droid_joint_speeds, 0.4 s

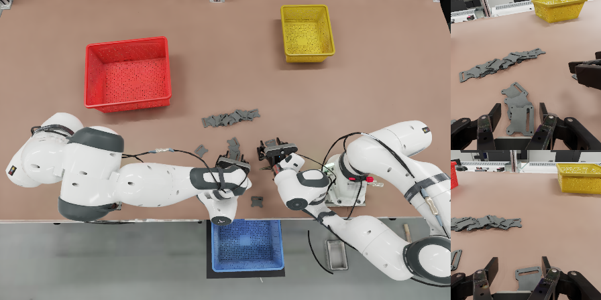R joints 19 -72 129 -164 49 160 87, 126 -221 49, 83 14 -53, 17 -99 1, 67. L joints -123 43 22 -113 59 130 -137, 69 -66 36, 81 -16 -56, -25 -96 -8, 60. Camera -249 -21 1128, 30 0 -95, -1 -100 0

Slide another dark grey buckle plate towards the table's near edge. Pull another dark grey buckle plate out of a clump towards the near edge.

[-0.08, -0.06, 0.13, 0.04, 0.15, 0.07, -0.06, 0.22, 0.02, 0.00, -0.02, 0.00, 0.02, -0.01, -0.01, 0.29]
